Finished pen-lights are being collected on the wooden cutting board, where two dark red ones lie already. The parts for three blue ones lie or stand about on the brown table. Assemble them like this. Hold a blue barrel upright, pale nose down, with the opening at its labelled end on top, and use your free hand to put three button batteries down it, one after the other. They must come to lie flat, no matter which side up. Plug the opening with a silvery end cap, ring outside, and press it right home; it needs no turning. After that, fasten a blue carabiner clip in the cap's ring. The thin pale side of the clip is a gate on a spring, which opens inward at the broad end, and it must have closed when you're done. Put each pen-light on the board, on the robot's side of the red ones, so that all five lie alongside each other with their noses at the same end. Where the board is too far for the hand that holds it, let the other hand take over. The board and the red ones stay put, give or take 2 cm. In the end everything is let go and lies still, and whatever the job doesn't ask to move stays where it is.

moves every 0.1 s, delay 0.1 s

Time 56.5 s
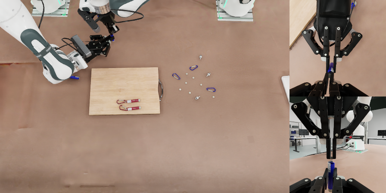C572 R460737407579499562562501421013e372628402 L460728407503600503438500578007e569626430

hold
hold
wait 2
L500501499
L500503499
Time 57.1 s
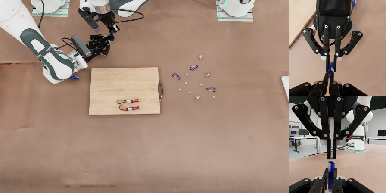C572 R460736408578499562562501422013e372628403 L460728408503600503438500578007e569626430

L500505499
L499507499
L499507498
L498507498
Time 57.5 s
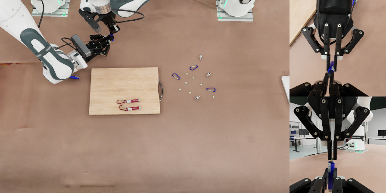C572 R460736408578499562562501422013e372628403 L461729408504600503438500578007e569625430

L497507497
L496506497
L494505497
L493505496
